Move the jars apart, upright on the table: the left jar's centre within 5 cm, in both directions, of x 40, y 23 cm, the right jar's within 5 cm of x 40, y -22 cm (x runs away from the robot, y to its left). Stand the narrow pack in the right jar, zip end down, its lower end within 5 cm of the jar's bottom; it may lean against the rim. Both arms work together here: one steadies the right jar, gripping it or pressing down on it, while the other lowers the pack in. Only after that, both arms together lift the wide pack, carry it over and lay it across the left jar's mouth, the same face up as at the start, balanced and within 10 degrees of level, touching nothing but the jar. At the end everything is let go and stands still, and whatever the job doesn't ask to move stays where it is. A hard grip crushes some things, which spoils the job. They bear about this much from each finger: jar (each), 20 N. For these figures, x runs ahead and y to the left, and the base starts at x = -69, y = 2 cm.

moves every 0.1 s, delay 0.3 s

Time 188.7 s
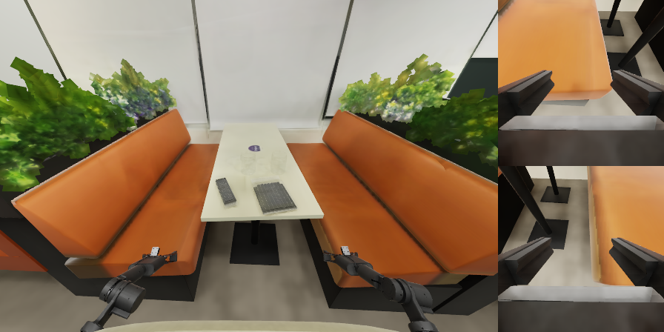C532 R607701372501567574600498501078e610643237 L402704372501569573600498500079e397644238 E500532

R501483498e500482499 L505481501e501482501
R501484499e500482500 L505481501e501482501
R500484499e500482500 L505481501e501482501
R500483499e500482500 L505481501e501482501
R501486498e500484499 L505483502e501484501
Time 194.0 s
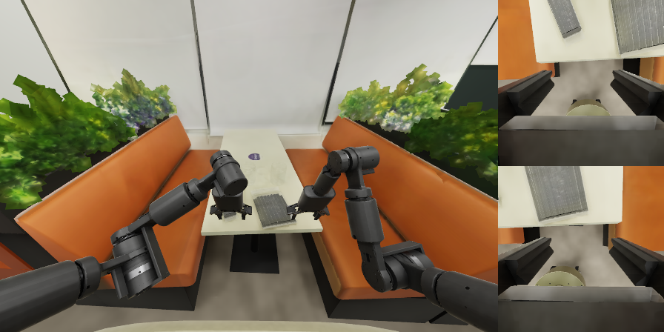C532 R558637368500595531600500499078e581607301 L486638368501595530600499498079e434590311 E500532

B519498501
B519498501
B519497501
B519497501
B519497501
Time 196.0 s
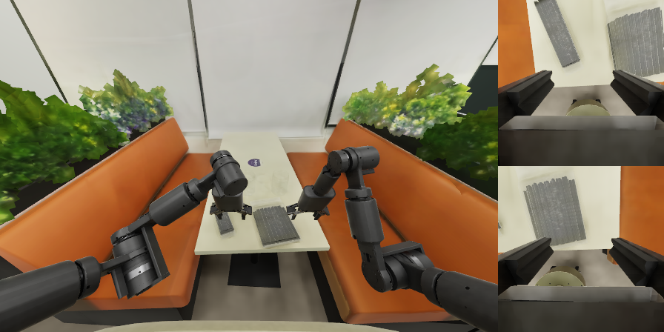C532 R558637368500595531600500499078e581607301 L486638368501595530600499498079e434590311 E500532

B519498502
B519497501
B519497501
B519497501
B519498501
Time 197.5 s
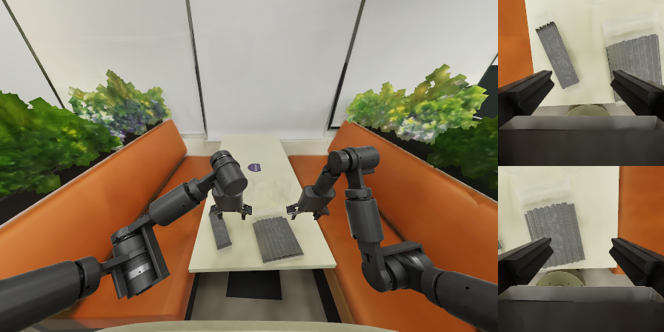C532 R558637368500595531600500499078e581607301 L486638368501595530600499498079e434590311 E500532

B519497501
B519497501
B519497502
B519497501
B519498501
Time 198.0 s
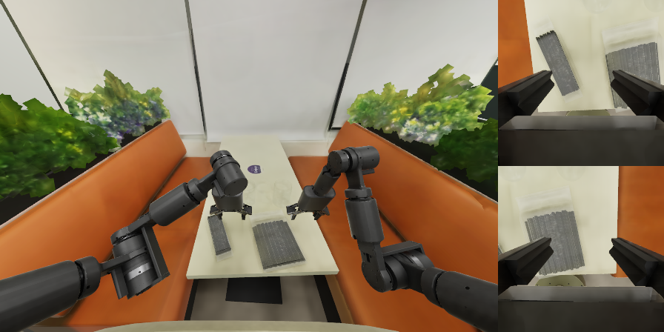C532 R558637368500595531600500499078e581607301 L486638368501595530600499498079e434590311 E500532

B519498502
B519498502
B519498501
B519497501
B519497501
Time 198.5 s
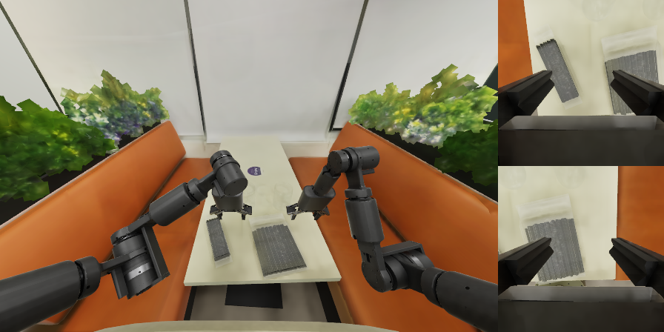C532 R558637368500595531600500499078e581607301 L486638368501595530600499498079e434590311 E500532

B519497501
B519498501
B519498501
B519498501
B519497502
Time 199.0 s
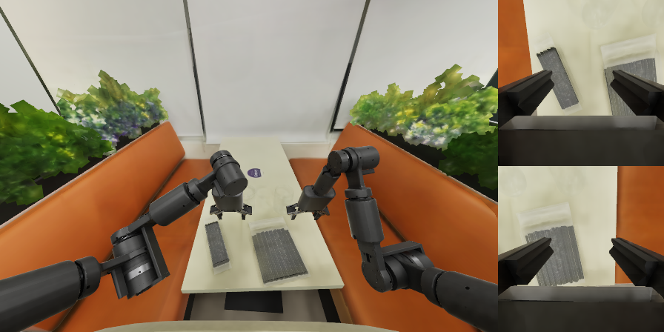C532 R558637368500595531600500499078e581607301 L486638368501595530600499498079e434590311 E500532

B519497502
B519497501
B519498501
B519498501
B519498501
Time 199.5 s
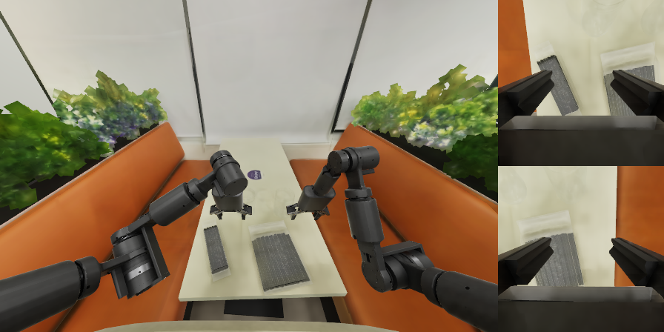C532 R558637368500595531600500499078e581607301 L486638368501595530600499498079e434590311 E500532

B519498501
B519497501
B519497501
B519497502
B519498502
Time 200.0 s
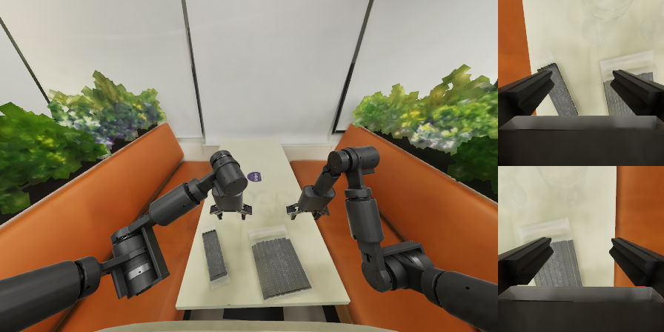C532 R558637368500595531600500499078e581607301 L486638368501595530600499498079e434590311 E500532

B519498502
B519498501
B519497501
B519497501
B519497501
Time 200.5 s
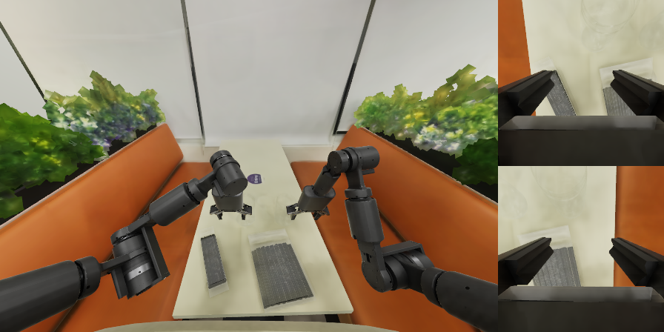C532 R558637368500595531600500499078e581607301 L486638368501595530600499498079e434590311 E500532

B520498501
B520498501
B519498501
B519498501
B519497501
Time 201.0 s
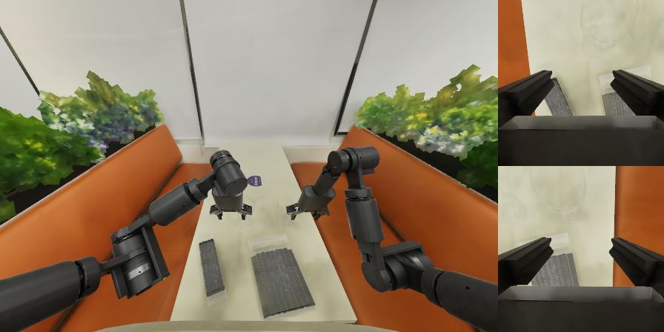C532 R558637368500595531600500499078e581607301 L486638368501595530600499498079e434590311 E500532

B519497502
B519497502
B519498501
B519498501
B519498501
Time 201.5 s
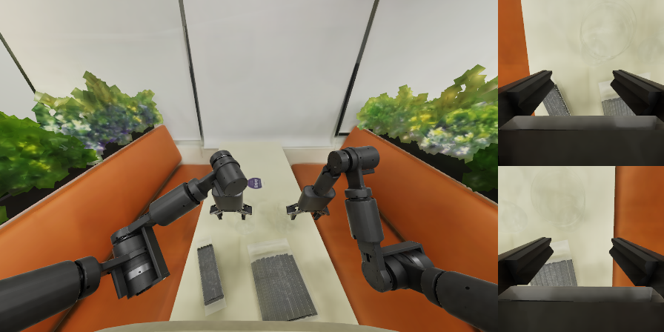C532 R558637368500595531600500499078e581607301 L486638368501595530600499498079e434590311 E500532

B519497501
B519497501
B519497502
B519498501
B519498501
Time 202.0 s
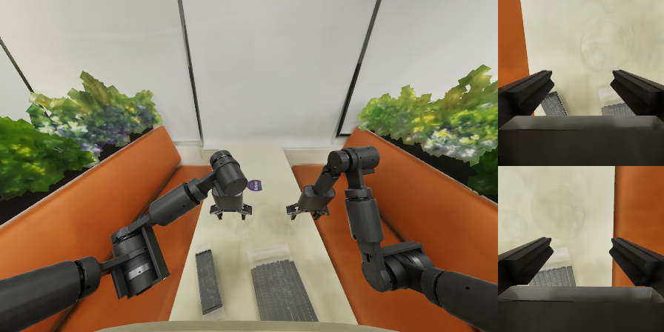C532 R558637368500595531600500499078e581607301 L486638368501595530600499498079e434590311 E500532

B519498501
B519498502
B514498501
B509498501
B505498501
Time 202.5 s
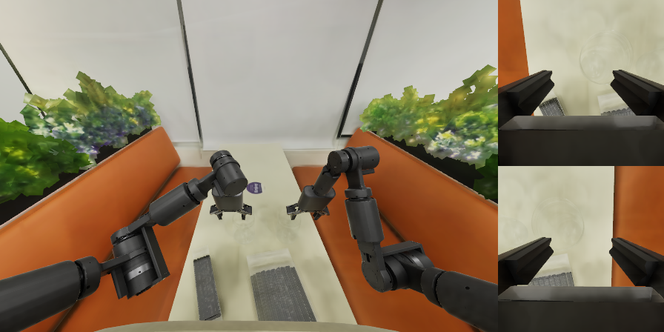C532 R558637368500595531600500499078e581607300 L486638368501595530600499498079e434590310 E500532

hold
hold
hold
hold
R500504503 L500504502499499500500
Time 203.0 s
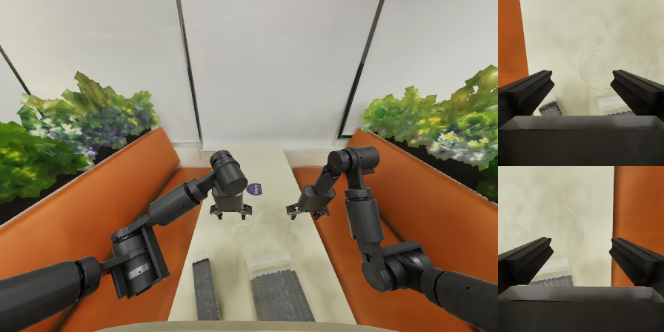C532 R558637368500595531600500499078e581607301 L486638368501595530600499498079e434590311 E500532

R500509505 L500508504
R501517509499499500500 L500515509
R501523513 L499521512e491495505
R500519510 L498517509e490493506
R500512506 L498511507
R500505503e505499502 L499505503
R500502501e505498502
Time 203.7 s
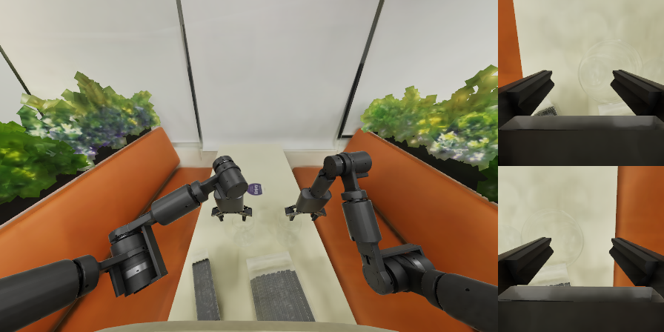C532 R558645372500595530600500499078e582608300 L486646373501596529600499499079e432589312 E500532

hold
hold
hold
R500499500500501500464 L500500499500500501464
R500499500500501500464 L500501499500500501464
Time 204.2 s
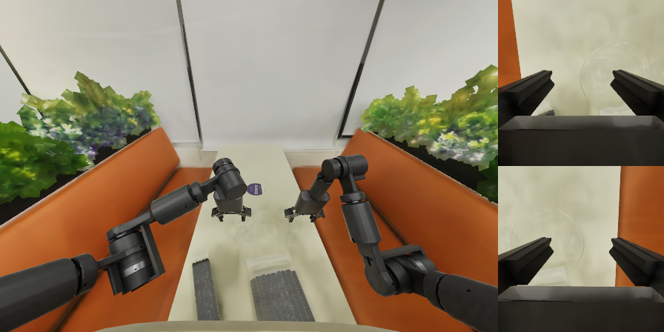C532 R558647373500595530600500499078e583609300 L486647373501596529600499499079e431589312 E500532

R500500500500500500460 L501501499500500501460
R500500500500500500460 L500500499500500500460
R500499500500500500475 L500499500500500500474
R500500500500500500488 L500500500500500500487
hold
hold
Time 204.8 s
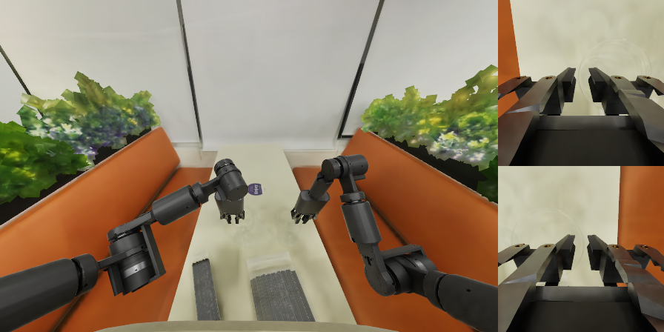C532 R558647373500595530600501499004e583609300 L486647373501596529600500498005e431589312 E500532

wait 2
R500493500 L500493500
R500487500 L500487500
R500485500 L500485500
R500486500 L500486500
R500491500 L500491500e498490504
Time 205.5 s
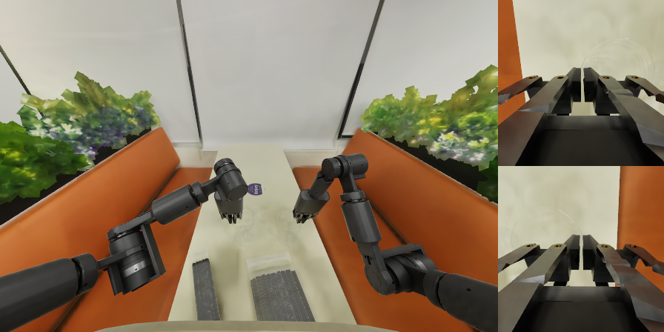C532 R558645373500595530600500499004e583608300 L485645373500596529600500499004e431588313 E500532

R500497500 L500497500e497494503
hold
hold
hold
R503499500 L494499501
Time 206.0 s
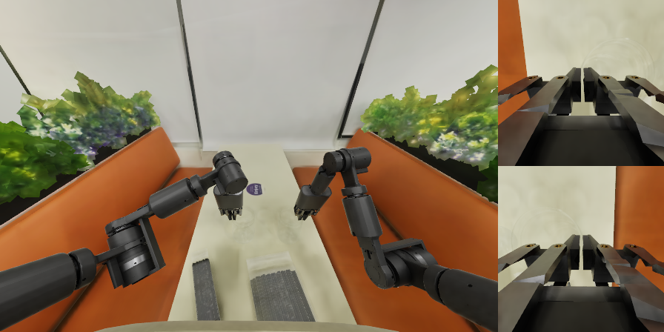C532 R559641373500596530600500499004e583606302 L486641373500596529600500499004e430585314 E500532

R506500500 L487500502
R513500499 L472500504
R519500499 L460500504
R523500498 L451501505
R524500498 L448500506
R524500498 L448500506
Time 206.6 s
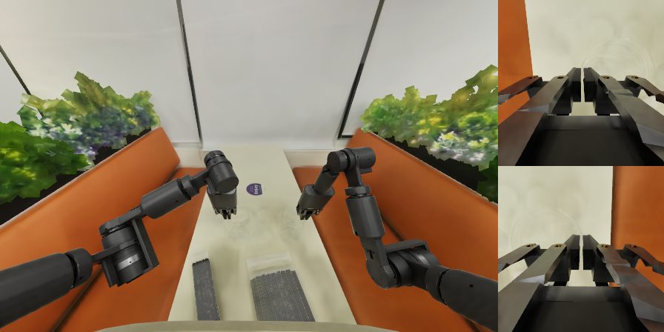C532 R563641373500595530600500499004e586607302 L475641374501595530600500499004e422588315 E500532

R523501498 L450501506
R516507499 L464507504
R511513499 L477513503
R505515499 L490515501
R502514500 L497515500
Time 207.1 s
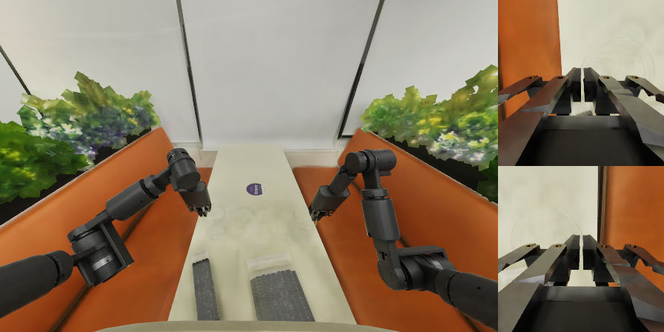C532 R575643372500596529600500499004e593610301 L450643377500596529600500499004e404593315 E500532

R500508500 L500508500
R500502500 L500502500
hold
hold
R500500500500500500540 L500500500500500500540
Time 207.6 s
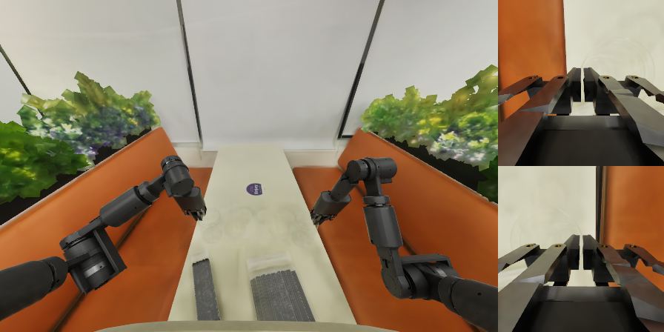C532 R576647372500595530600500499004e595613299 L449647377501596529600499499004e400596313 E500532

R500500500500500500540 L500500500500500500540
R500500500500500500540 L500500500500500500540
R500500500500500500540 L500500500500500500540
R500500500500500500531 L500500500500500500533
R500500500500500500520 L500499500500500500522
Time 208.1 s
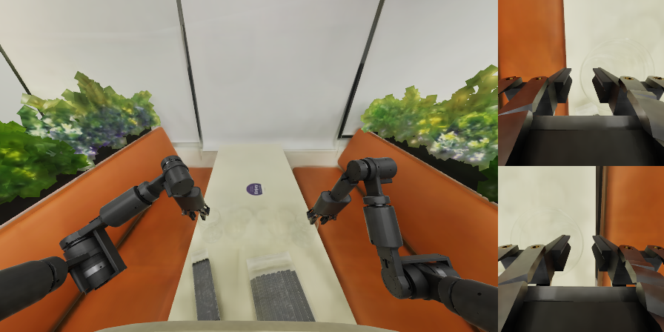C532 R576647372500595530600500499045e595613299 L449647377501596529600499499044e400596313 E500532

R500499500500500500507 L500499500500500500509
hold
hold
hold
hold
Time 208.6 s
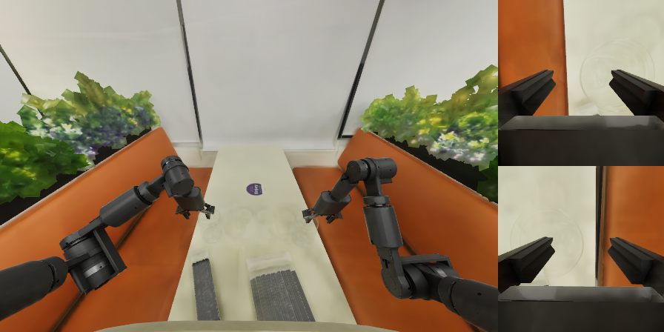C532 R576647372500595530600500499076e595612300 L449647377501596529600499499076e400596314 E500532

R500495500 L500494500
R500490500 L500488500
R500483500500497500500 L501480497499505501500
R500479500500493501500 L503475492499510501500
R500484501501485502500 L505483486498518501500
R501490501502478502500 L506493481497525502500
R501494501503472502460 L506498475496531503500
R501496501502468502460 L508499471496535504500
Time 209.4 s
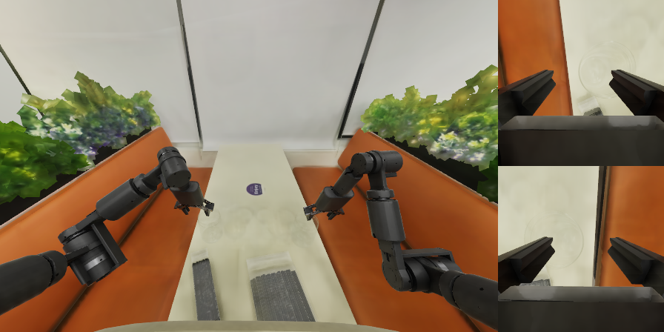C532 R575640372495595530599501512076e598609302 L450639374504596528598501482076e399592315 E500532

R501496501502464503460 L509500468495539504500
R502497500503461504478 L509500466495542504500e498499500
R502497501503461504500 L509502465495542505500e503502500
R502498501503461503500 L511505463496542505500
R501498501502464503500 L511507463497542505500
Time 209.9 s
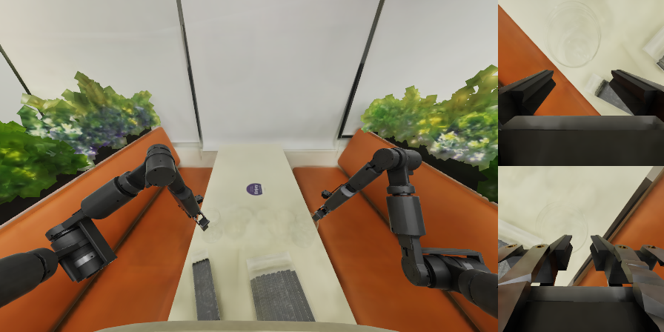C532 R575638371473593524572503570021e610606304 L454638359511598515564504423076e395590315 E500532

R501498500502468503500 L510509462498543506500
R501498500502473502500 L510513461500543506500e514514496
R501500500501477502500 L511517460501543506500e518521493
R501501501501482502500 L512521458502542506500
R501501501501487501500 L512522458502542506500
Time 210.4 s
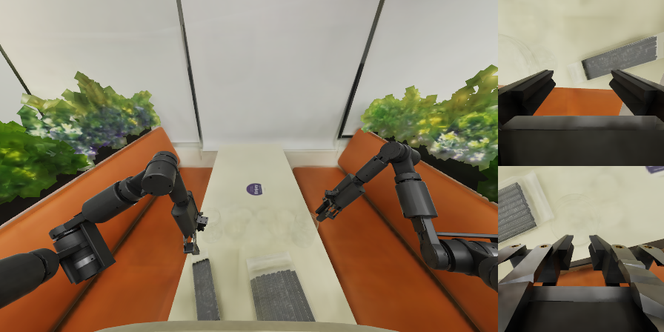C532 R576638371459591505515501599023e618596308 L459643339507600503487504401076e398592315 E500532

R500505500500493500500 L510521462503540506500e519525488
R500508500 L510520465503537505500e525533482
R500505500 L510519469502531504500
R500502500 L508518473502526504500
L506522480501519503500e529546458
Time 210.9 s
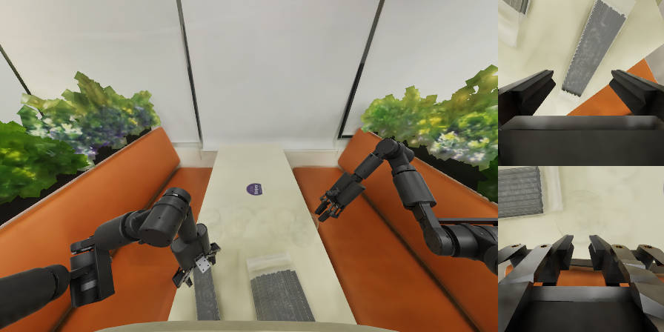C532 R576639372457590498494499600023e618589310 L465654319499600506421503438076e407605308 E500532

L505526484500512501500
L502522492500505500500
L500517497
L500508500
L500502500
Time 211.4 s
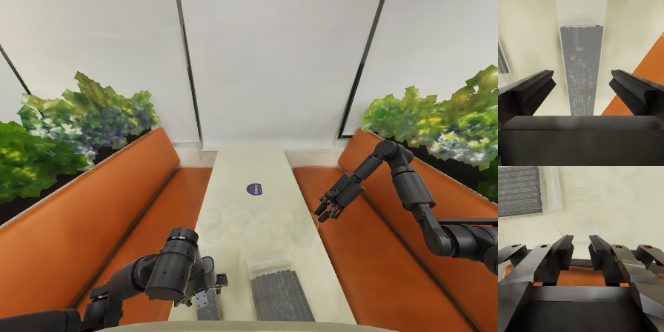C532 R576640372457590498494500600023e618590310 L468665309497600509406500467076e417622293 E500532

hold
hold
L501503498
L503507495500499501500
L503515495e508513480
L503521496
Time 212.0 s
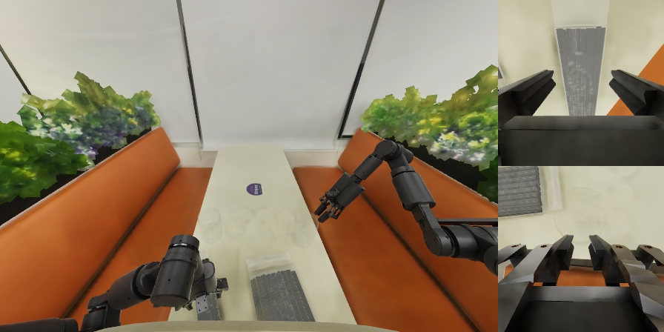C532 R576640372457590498494500600023e618590310 L468668309497600509406500466076e418627288 E500532

L501518498
L500512499
L500506500500500500460e502505491
L500502500500500500460e503503493
L500500500500499500460
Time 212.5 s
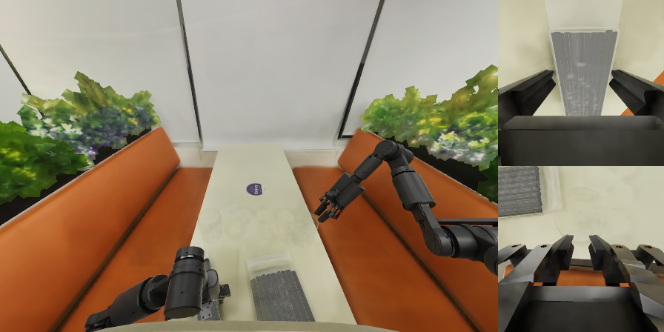C532 R576640372457590498494500600023e618590310 L469676308496600509406499465076e419630283 E500532

L500498501501499500460
L500497500500500500460
L500499500500500500460
L500496500
L500492500
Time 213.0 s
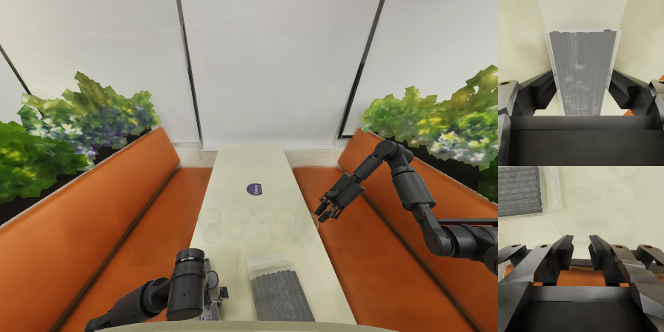C532 R576640372457590498494500600023e618590310 L469676307496600509406499466063e420631281 E500532

L500482500
L500473500
L501470501
L501470501
L501479500
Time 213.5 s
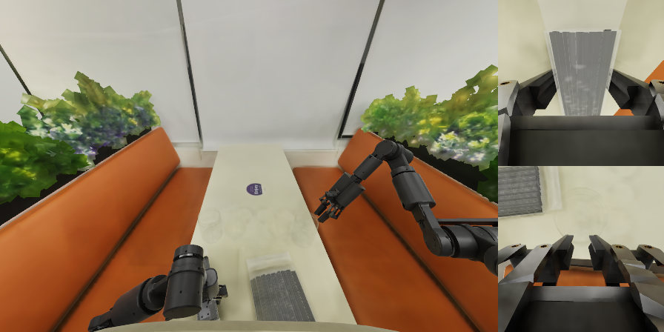C532 R576640372457590498494500600023e618590310 L469667307495599509406499466063e424629283 E500532

L501487500
L500494500
L500498500e497497505
Le496498504
hold
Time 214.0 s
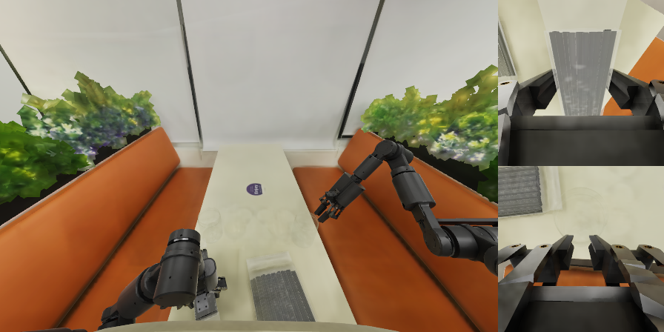C532 R576640372457590498494500600023e618590310 L469660308496599509406499466063e429626285 E500532

hold
hold
L503495501499499498490
L506490503498497496490
L512480505497494492490
L517471506495492489490e504483517
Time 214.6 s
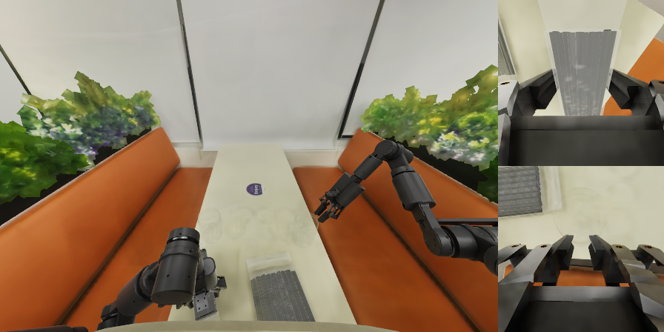C532 R576640372457590498494500600023e618590310 L469659308496600509406500465063e429624287 E500532

L525459509493489485490e507476522
L530450512493487482490
L534445513492485480490
L534444514491485479490e494471527
L535444515491485479490e491474524
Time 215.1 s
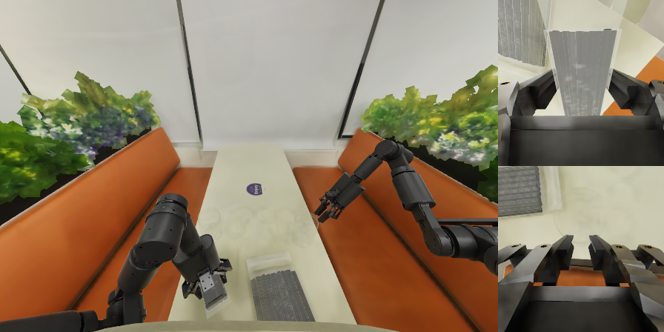C532 R576640372457590498494500600023e618590310 L480642312519598500416516448063e432617294 E500532

L535444516491485479490
L538448519492485479490
L540453521492484479490e494490508
R499501500 L542458526491484479490e493497505
R498501500501499501500 L543462529491484479490
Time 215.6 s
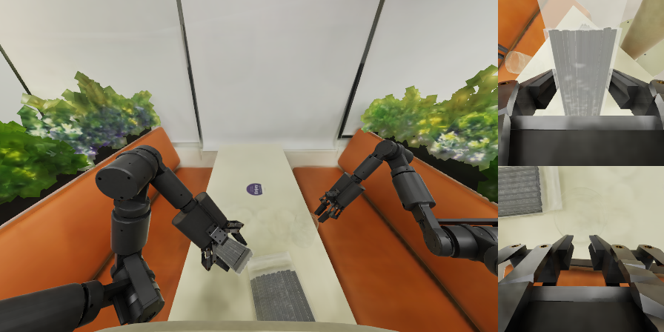C532 R576640372457590498494500600023e618590310 L501611321559581495449532420063e433606302 E500532

R499502500 L547468533491484479490
R499503500 L550473536491484479490e496511494
R499503500 L551481540491484480490e495513493
R500502500 L551487542492485480490
R500502500 L551491543492486481490
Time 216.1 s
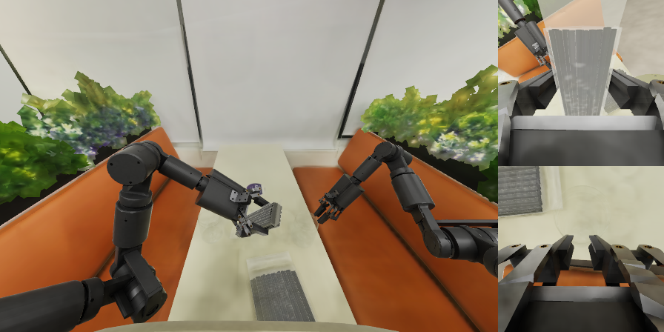C532 R576642372457590497493500600023e618591310 L523594336584555504485530406063e433607302 E500532

L551493543492486482490e498506497
R500502500 L550494543492487483490e497501501
R500502500 L549496543493487483490
L541496537494488485490
L534495528496491488490e500487510
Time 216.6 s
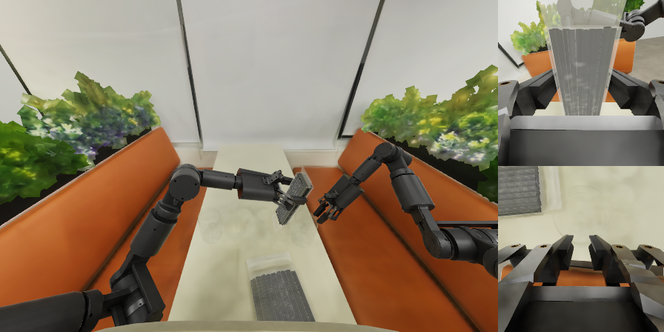C532 R576642372456590498493499600024e618591310 L550590359594526522518514403062e433610299 E500532

L522496519497494492490e498487511
L513497512499497496490
L506498506
L502499502
hold
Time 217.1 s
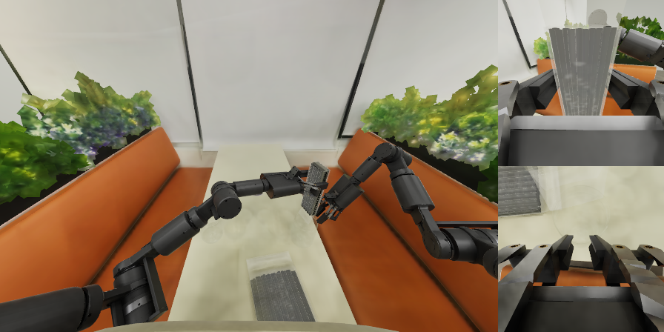C532 R575642372456590498493498600024e618591310 L566589372593511534534500406062e434607301 E500532

hold
hold
hold
L500505500
L499511499
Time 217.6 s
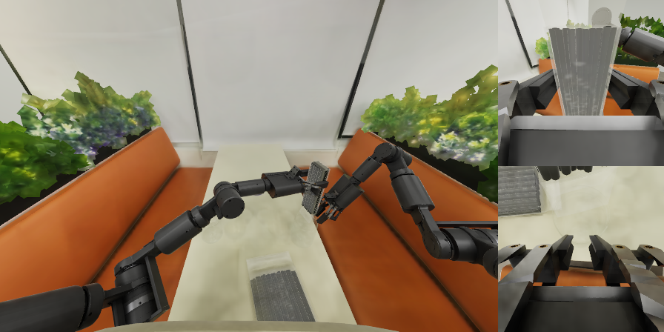C532 R575642372456590498493498600024e618591310 L567589372593511534534501406062e434607301 E500532

L499523499
L500533500e485506503
L500541500e483505503
L499544500
L499545500
L500545500
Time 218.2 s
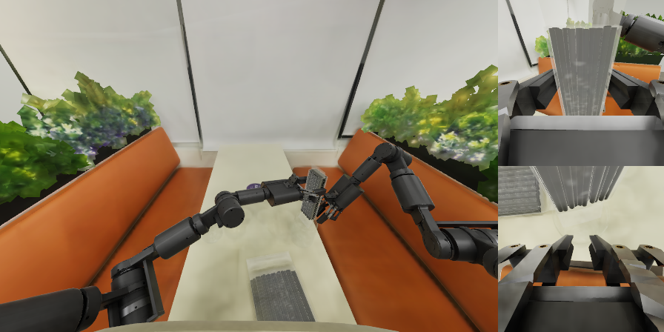C532 R575642372456590498493498600024e618591310 L566603373593510535535501406062e430609302 E500532

L500541500
L499536501
L499530501
R500502500e499507503 L500528501e506525491
L500522500e514532479
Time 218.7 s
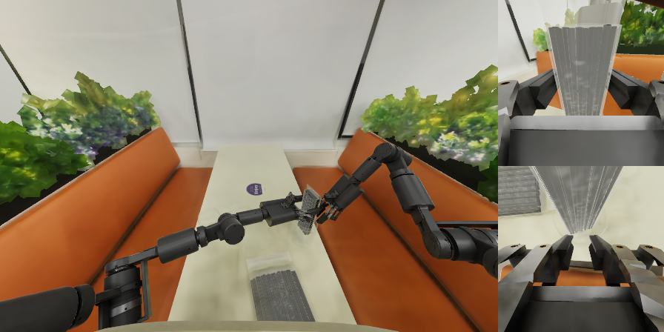C532 R576641372456590498493498600024e618591310 L567622372593511535535500406063e427609302 E500532

L502518496496501497490e512526482
L501512498498500499516
L500503500499500499516
L499500501500500500515
L500500500499500499508
